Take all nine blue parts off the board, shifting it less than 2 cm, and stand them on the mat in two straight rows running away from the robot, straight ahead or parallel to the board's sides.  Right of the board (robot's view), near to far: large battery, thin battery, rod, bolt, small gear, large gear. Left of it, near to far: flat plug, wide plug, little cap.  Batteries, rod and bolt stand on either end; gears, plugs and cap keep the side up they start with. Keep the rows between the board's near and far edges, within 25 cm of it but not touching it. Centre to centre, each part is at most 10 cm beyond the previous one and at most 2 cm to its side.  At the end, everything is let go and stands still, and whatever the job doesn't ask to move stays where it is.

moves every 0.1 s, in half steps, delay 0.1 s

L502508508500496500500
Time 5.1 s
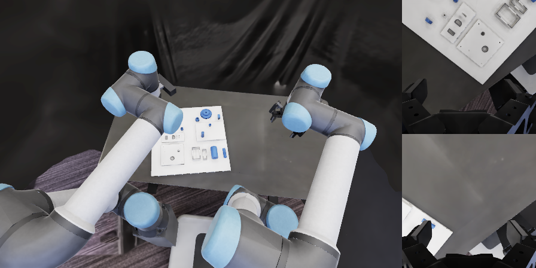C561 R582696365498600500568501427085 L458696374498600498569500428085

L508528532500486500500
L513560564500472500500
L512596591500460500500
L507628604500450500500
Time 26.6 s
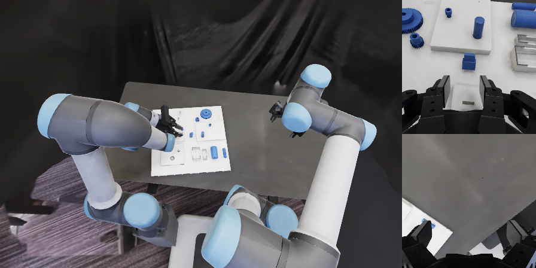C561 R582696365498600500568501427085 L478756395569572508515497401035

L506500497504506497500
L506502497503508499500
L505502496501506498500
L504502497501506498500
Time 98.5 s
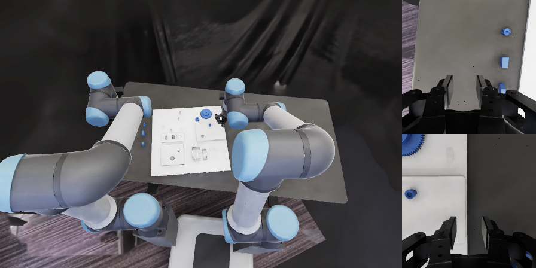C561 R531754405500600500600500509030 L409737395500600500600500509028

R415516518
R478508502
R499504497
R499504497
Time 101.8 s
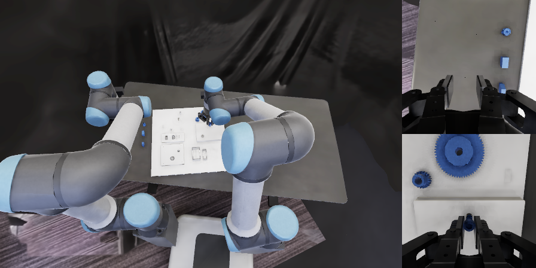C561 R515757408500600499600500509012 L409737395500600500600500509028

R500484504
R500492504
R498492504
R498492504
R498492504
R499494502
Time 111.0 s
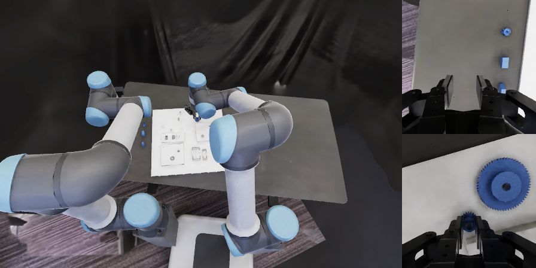C561 R498763420500600500598500483014 L409737395500600500600500509028

R500488500500500500486
R500476500500500500486
R500466500
R499462502
R499460502
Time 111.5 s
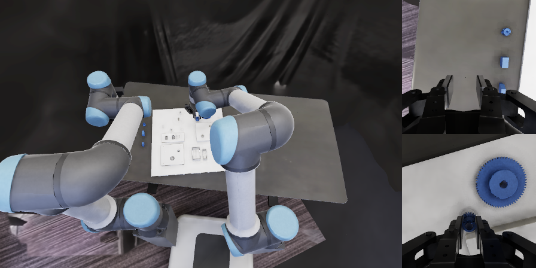C561 R499760419500600500598500483014 L409737395500600500600500509028

R501458503
R500470504
R498480504
R498490504
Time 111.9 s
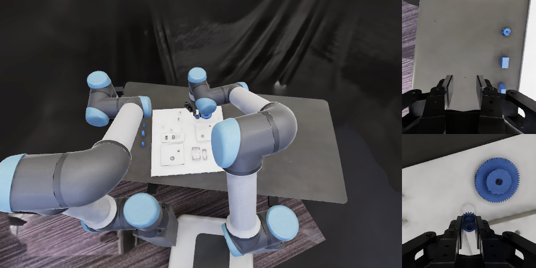C561 R499756419500600500598500483014 L409737395500600500600500509028

R499490502
R501492503
R501492503
R499494502
R499494502
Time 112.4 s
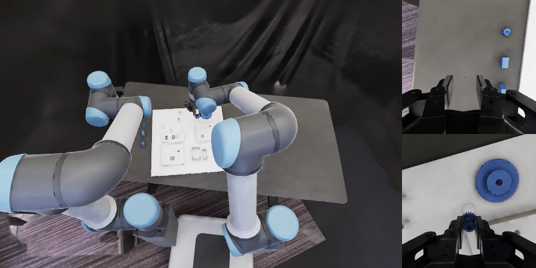C561 R498755419500600500598500483014 L409737395500600500600500509028

R501496503
hold
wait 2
R536502506
R625508513
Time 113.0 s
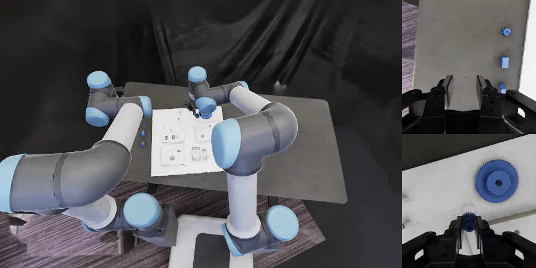C561 R499755420500600500598500483014 L409737395500600500600500509028

R729518511
R788524493
R772524468
R691516463
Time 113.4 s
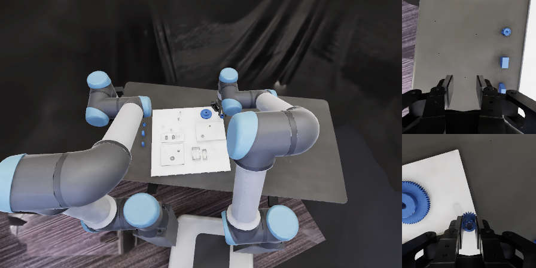C561 R538757420500600500598500483014 L409737395500600500600500509028

R590508476
R522504494
hold
hold
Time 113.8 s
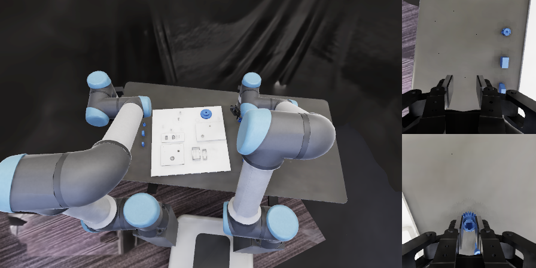C561 R555759417500600501598500483014 L409737395500600500600500509028

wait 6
R499508497
R499516497
R498522499
R500522500
R500514500
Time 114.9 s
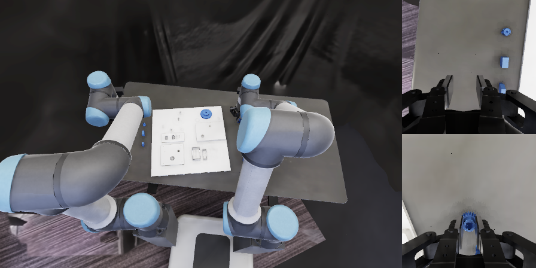C561 R555761416500600501598500483014 L409737395500600500600500509028

R501512498
R501514498
R501512498
R500508500
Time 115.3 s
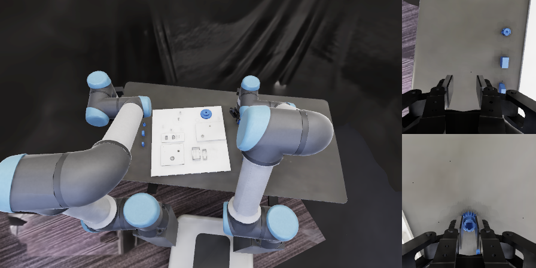C561 R555764416500600501598500483014 L409737395500600500600500509028

R500504500
R500504500
hold
hold
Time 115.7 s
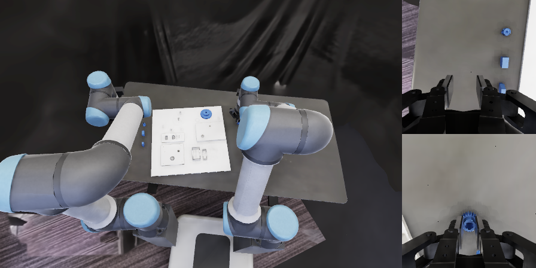C561 R555764416500600500598500483014 L409737395500600500600500509028

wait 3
R500500500499500502516
R500500500499500502516
R500488500500500500516
R502476501500500500507
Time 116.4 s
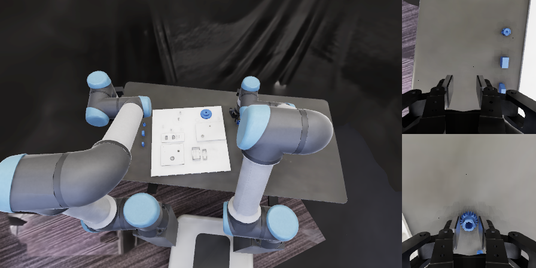C561 R555765416500600500598500483027 L409737395500600500600500509028

R502466501500500500518
R501464503500500500518
R501474503501500498516
R501484503
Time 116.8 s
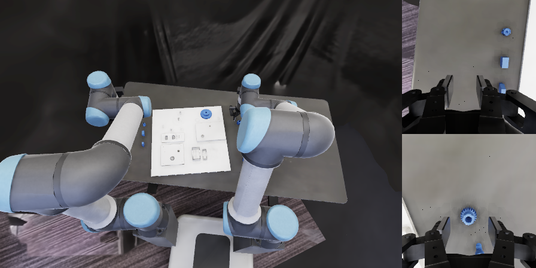C561 R555760416500600499598500483046 L409737395500600500600500509028

R501492503
R501492503
R501494503
R502496501
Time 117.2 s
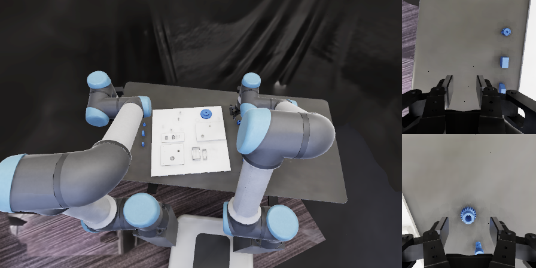C561 R555759416500600500598500483048 L409737395500600500600500509028

R500498500
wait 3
R477498513500494500500
R417494539500484500500
R337494566500470500500
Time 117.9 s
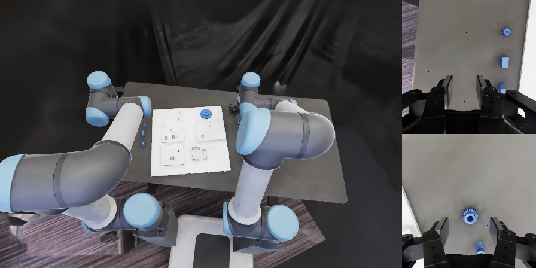C561 R553758418500600500599500485048 L409737395500600500600500509028

R280496569500462500500
R274500552499464502500
R331504526497474501500
R416506509498488499500
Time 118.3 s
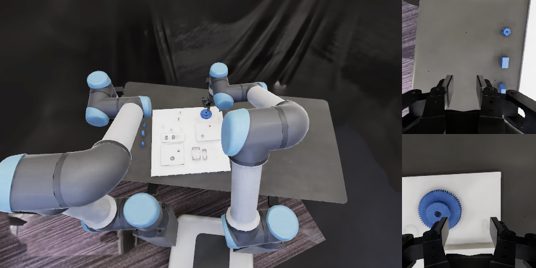C561 R517757429500600501600500506048 L409737395500600500600500509028

R478508499
R498506499
R498506499
R498506499
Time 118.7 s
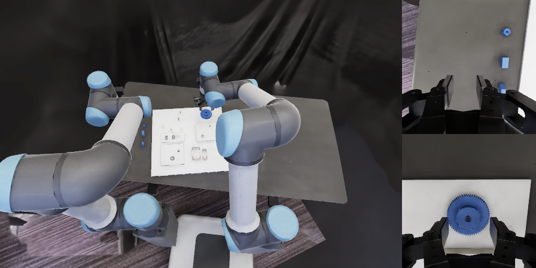C561 R511757429500600501600500509048 L409737395500600500600500509028

R499508497
R499506497
R499504497
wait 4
R500508500
R500516500
R500522500
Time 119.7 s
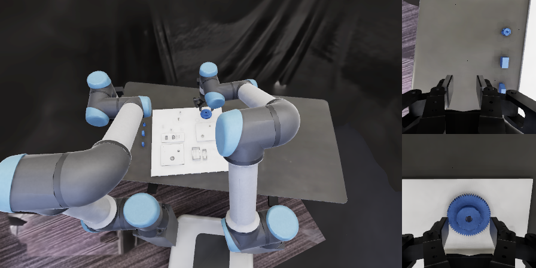C561 R510758429500600500600500509048 L409737395500600500600500509028

R500522500
R500514500
R500512500
R500512500
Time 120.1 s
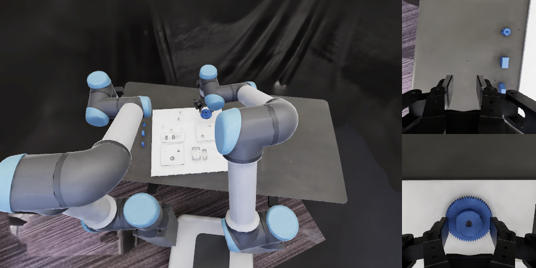C561 R510762429500600500600500509048 L409737395500600500600500509028

R500512500
R500508500
R498504499
R498504499
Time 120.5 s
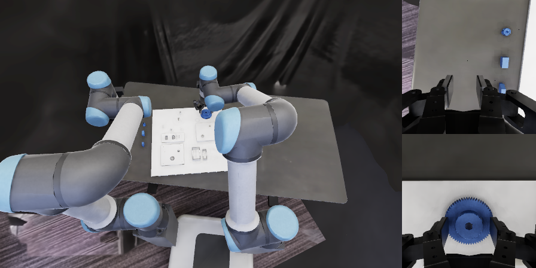C561 R510763429500600500600500509048 L409737395500600500600500509028

hold
hold
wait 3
R500500500500500500460
R500500500500500500460
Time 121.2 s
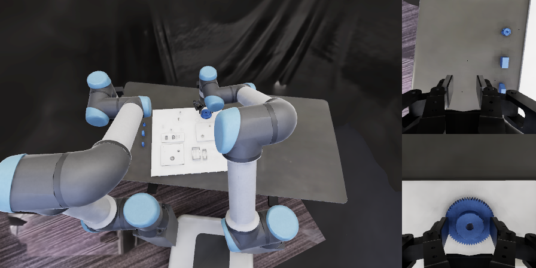C561 R510764429500600500600500509047 L409737395500600500600500509028

R500500500500500500460
R500500500500500500469
R500488500500500500469
R500476500500500500469
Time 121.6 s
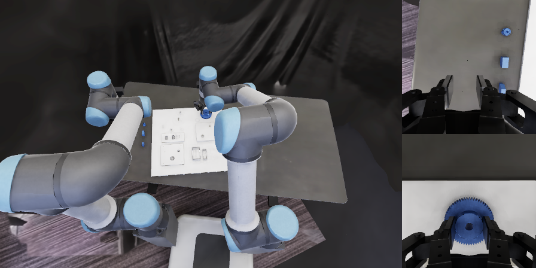C561 R510764429500600500600500509031 L409737395500600500600500509028

R502466501
R501462503
R501472503
R500482504
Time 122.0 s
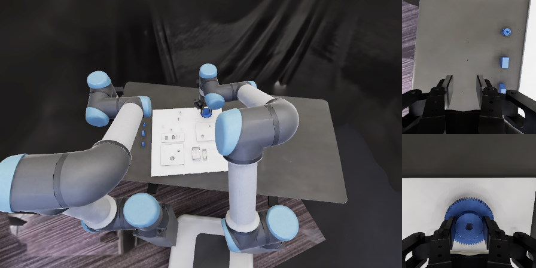C561 R510760429501600499600500509031 L409737395500600500600500509028

R500490504
R500490504
R501490503
R501490503
R501492503
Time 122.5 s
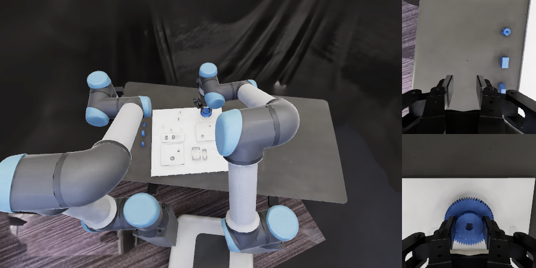C561 R510758429500600500600500509031 L409737395500600500600500509028

R501496503
hold
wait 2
R555500512
R674506527
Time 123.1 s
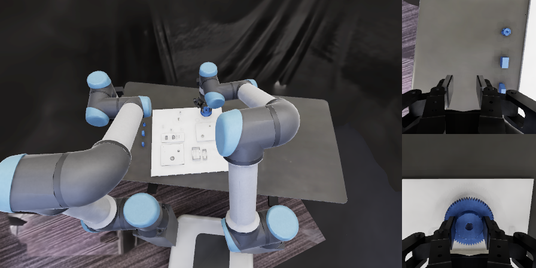C561 R511758429500600500600500509031 L409737395500600500600500509028

R782510526
R712508513
R645506497
R552504496
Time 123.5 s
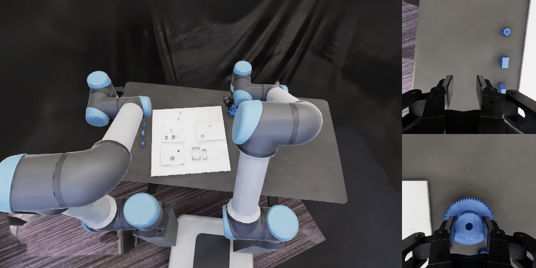C561 R548759433500600500600500509031 L409737395500600500600500509028

R541504495
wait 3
R500508500
R500516500
R500522500
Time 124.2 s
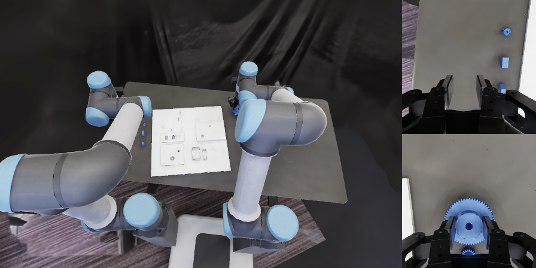C561 R554759433500600500600500509031 L409737395500600500600500509028

R499526497
R499520497
R499520497
R499520497
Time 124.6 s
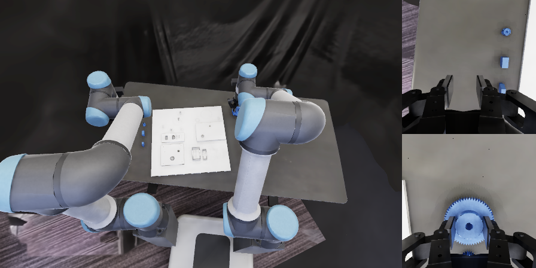C561 R554762433500600501600500509031 L409737395500600500600500509028

R499518497
R500514496
R499512497
R499512497
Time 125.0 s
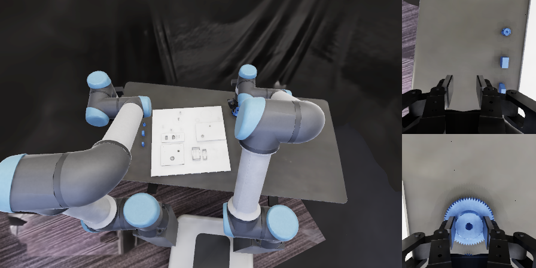C561 R554763433500600501600500509031 L409737395500600500600500509028

R499510497
R499508497
R499508497
R499506497
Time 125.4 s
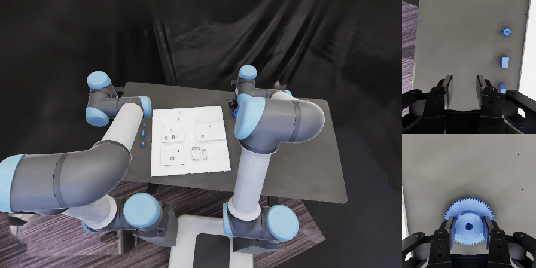C561 R554764433500600500600500509031 L409737395500600500600500509028

hold
R500502500499500502517
R500500500500500500517
R500488500500500500517
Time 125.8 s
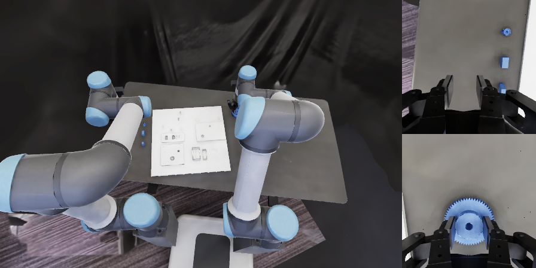C561 R554765433500600500600500509035 L409737395500600500600500509028

R500476500500500500509
R500466500
R501464503
R501472503
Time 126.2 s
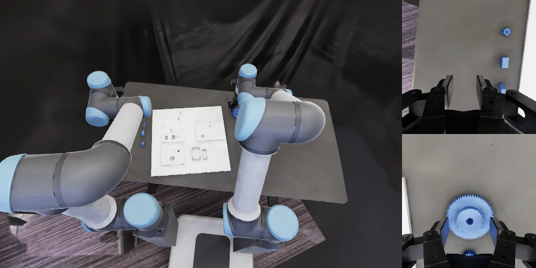C561 R554762432500600499600500509048 L409737395500600500600500509028

R502482505
R503490504
R503492504
R501492503
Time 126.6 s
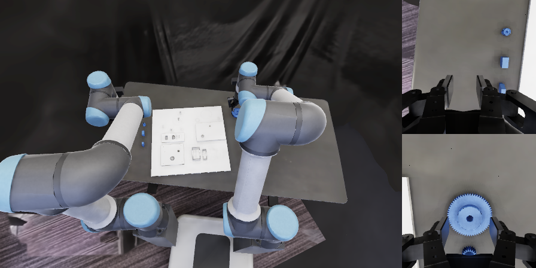C561 R554760432500600500600500509048 L409737395500600500600500509028

R501492503
R502494501
hold
hold
hold
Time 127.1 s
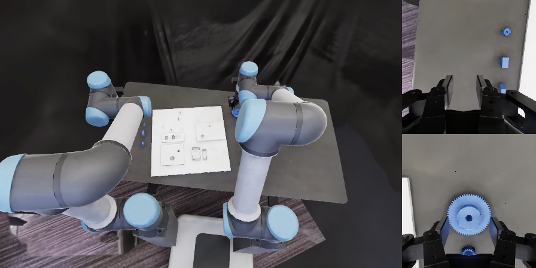C561 R554759432500600500600500509048 L409737395500600500600500509028

hold
R512490491500502500500
R544462465500510500500
R586426426500522500500
R615402385500532500500
R621398357500536500500
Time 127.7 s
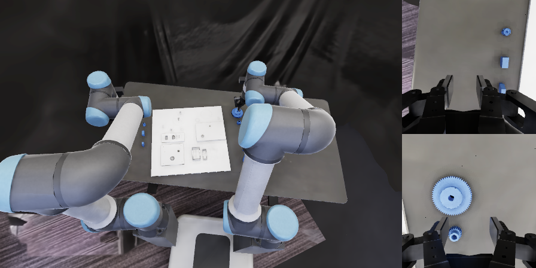C561 R563751424500600500600500501048 L409737395500600500600500509028

R609408341500538500500
R587428345500536500500
R561452367500530500500
R534476412500520500500
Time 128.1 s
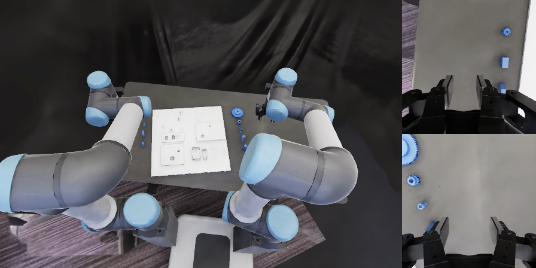C561 R582735397500600500598500478048 L409737395500600500600500509028

R513492459499508502500
R502500488
hold
hold
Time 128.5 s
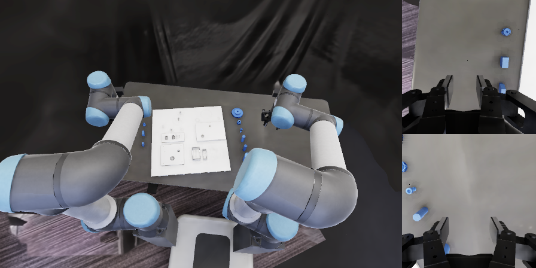C561 R585732389499600501596501473048 L409737395500600500600500509028

hold
hold
hold
hold
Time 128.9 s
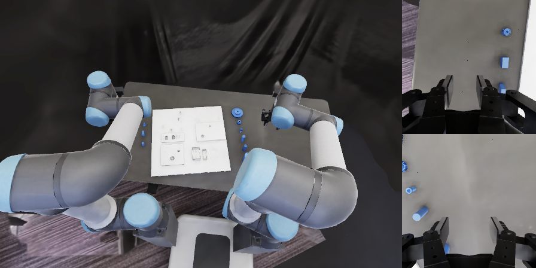C561 R585732389499600500596501473048 L409737395500600500600500509028

hold
hold
hold
hold
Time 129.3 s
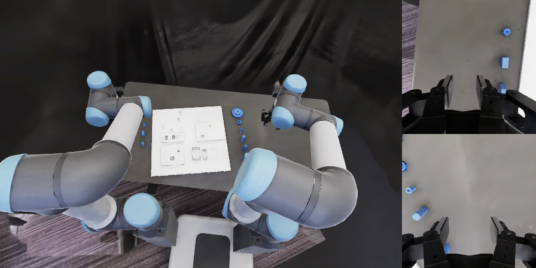C561 R585732389499600500596501473048 L409737395500600500600500509028

hold
hold
hold
hold
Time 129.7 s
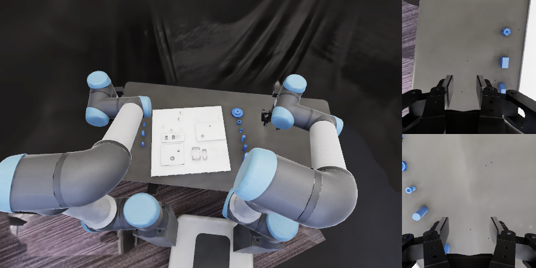C561 R585732389499600500596501473048 L409737395500600500600500509028

done
